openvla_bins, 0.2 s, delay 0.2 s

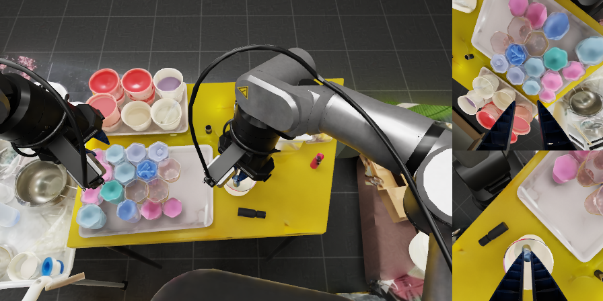R 25 57 679, -17 58 79, -75 -60 28, 8. L -255 -8 613, 20 26 94, -75 66 -2, 31. Camera 716, 0 -42 -91

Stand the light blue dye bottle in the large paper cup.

128 132 136 128 128 128 9 128 128 128 128 128 128 79
